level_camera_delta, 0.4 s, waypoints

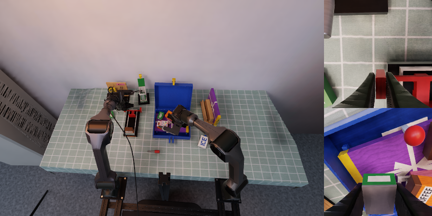R 86 966 461, 10 97 24, -92 0 40, 32. L -260 999 581, 1 97 25, 100 0 -4, 10. Camera 1053, -2 86 50, 100 2 0

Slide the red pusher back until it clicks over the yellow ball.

R500500500500500500495 L500500504502498500495
